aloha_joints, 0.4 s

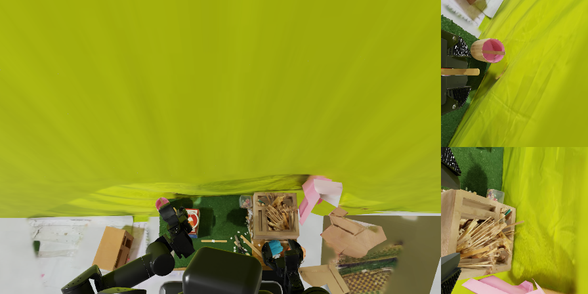R joints 47 -13 2 -118 -8 9 -1, 274 -232 204, 82 10 -57, 13 -99 0, 82. L joints -11 46 -60 -119 79 -12 77, 375 185 248, 59 20 -78, 49 -86 14, 9. Camera 59 21 1600, 41 -1 -91, -1 -100 1
[-0.197, 0.794, -1.040, -2.070, 1.386, -0.209, 1.338, 0.11, 0.817, -0.226, 0.043, -2.052, -0.143, 0.153, -0.026, 1.00]

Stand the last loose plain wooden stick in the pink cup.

[-0.164, 0.767, -1.032, -1.913, 1.134, -0.236, 1.253, 0.03, 0.817, -0.226, 0.043, -2.052, -0.143, 0.153, -0.026, 1.00]
